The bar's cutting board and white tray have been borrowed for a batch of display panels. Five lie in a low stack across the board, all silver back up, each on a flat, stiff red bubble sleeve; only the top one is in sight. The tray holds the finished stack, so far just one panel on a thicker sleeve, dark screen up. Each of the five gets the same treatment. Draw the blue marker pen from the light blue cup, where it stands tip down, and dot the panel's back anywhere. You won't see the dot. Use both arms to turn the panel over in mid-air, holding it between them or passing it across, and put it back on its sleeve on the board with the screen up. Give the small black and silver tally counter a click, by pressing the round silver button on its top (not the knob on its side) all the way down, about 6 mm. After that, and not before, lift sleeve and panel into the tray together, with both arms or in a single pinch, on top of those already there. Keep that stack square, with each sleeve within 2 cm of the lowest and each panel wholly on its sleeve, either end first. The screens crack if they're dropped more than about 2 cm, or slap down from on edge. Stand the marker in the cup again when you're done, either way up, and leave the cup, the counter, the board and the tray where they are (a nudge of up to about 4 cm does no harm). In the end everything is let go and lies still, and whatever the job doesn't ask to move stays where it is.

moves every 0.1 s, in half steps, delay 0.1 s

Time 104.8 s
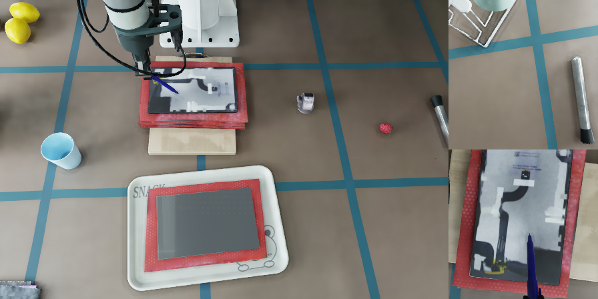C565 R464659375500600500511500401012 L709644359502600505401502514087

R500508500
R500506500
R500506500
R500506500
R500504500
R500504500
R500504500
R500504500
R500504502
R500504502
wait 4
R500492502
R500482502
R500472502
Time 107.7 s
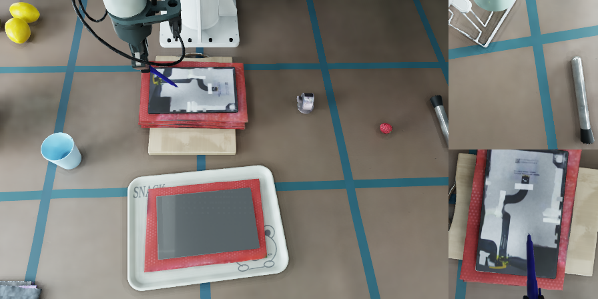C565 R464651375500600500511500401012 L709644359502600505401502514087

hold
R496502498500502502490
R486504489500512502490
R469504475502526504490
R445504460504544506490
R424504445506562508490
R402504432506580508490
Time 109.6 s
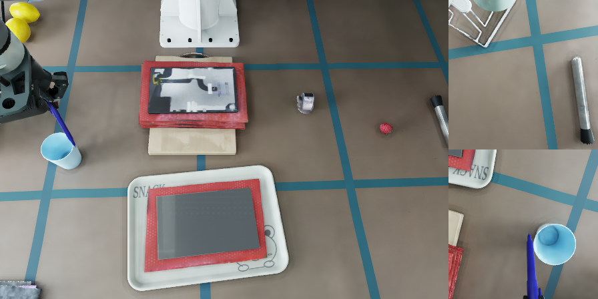C565 R414647345498599514402501480012 L709644359502600505401502514087

R457492484504536502490
R474496491502522502490
R484498495502512502490
R492500498500506500490
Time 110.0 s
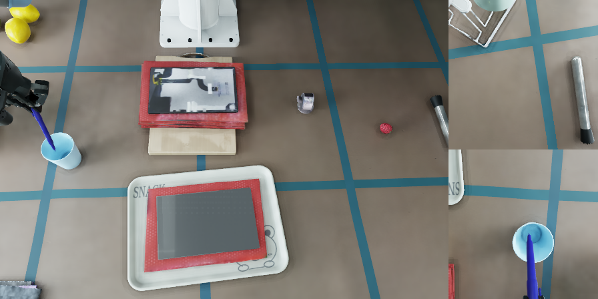C565 R410646343500599515400500495012 L709644359502600505401502514087

R494500500
R496502500
hold
hold
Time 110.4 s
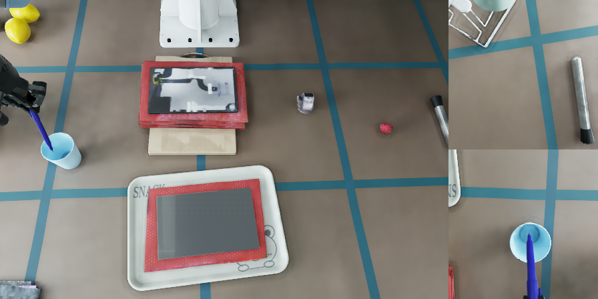C565 R409646343500599515400500496012 L709644359502600505401502514087

hold
hold
hold
R500508506 L500500500500500500473
R498516512 L500500500500500500473
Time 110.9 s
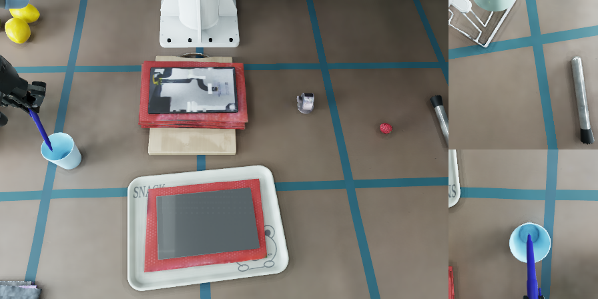C565 R409646343500599515400501496012 L709644359502600505401502514087

R497526514 L500500500500500500473
R497534518
R499540514 L500500500500500500487
R500542510
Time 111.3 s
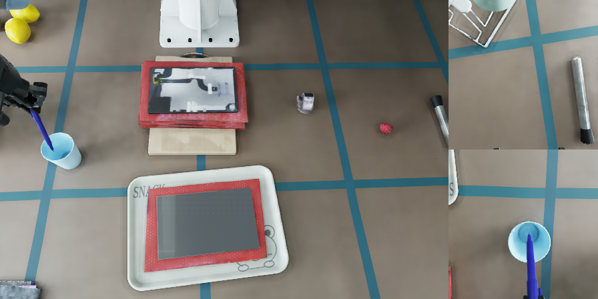C565 R408649344500599515400501496012 L709644359502600505401502514061

R500546508
R500546504
R500548504
R502548502
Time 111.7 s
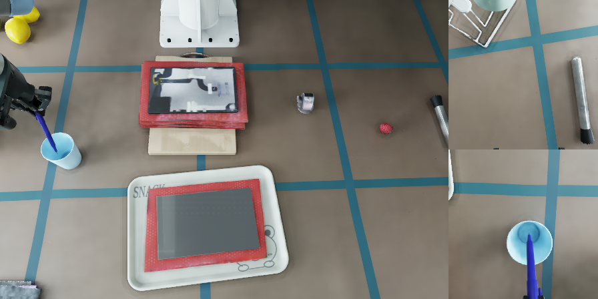C565 R408654345500599515400501496012 L709644359502600505401502514061

R502548502
R502548502
R500546502
R500546502
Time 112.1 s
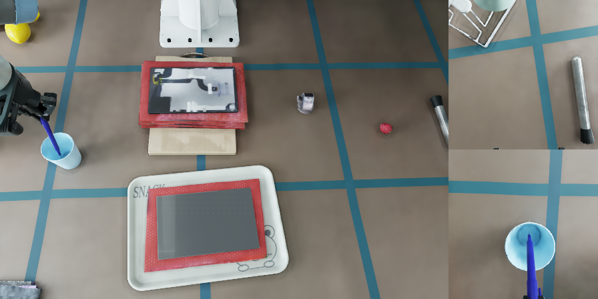C565 R408660345500599515400501496012 L709644359502600505401502514061

R500546502
R500546502
R502548502
R502548502
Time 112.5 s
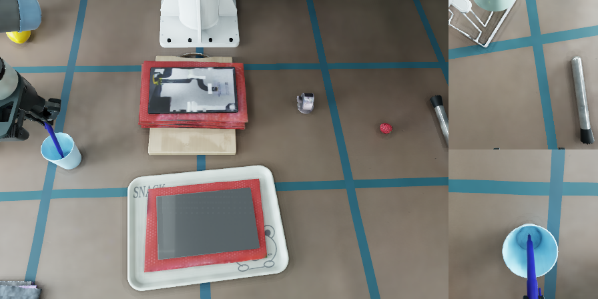C565 R408665345500599515400501496012 L709644359502600505401502514061

R502542502
R500536502
R500532504
R500528504
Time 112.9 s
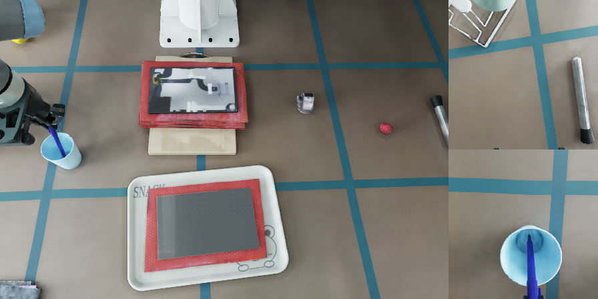C565 R408669344500599515400501496012 L709644359502600505401502514061

R500522504502500502540
R502516502502500502540
R502512502502500502540
R502506502500500500540
